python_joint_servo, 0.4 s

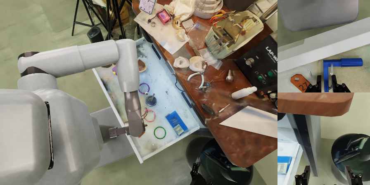R joints -8 21 22 -117 -3 52 43, 463 -334 201, 78 22 -59, 27 -96 -1, 70. L joints -78 1 122 -95 16 4 -64, 239 -33 15, 2 7 -100, 11 99 7, 19. Camera 244 -56 924, 8 23 -97, 94 -34 0
right.servo_j([-0.143, 0.364, 0.382, -2.038, -0.059, 0.914, 0.743])
right.gripper.move(0.070)
left.servo_j([-1.364, 0.024, 2.130, -1.662, 0.276, 0.076, -1.113])
left.gripper.move(0.019)

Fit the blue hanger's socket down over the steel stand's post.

left.servo_j([-1.360, 0.021, 2.132, -1.658, 0.277, 0.076, -1.112])
left.gripper.move(0.017)
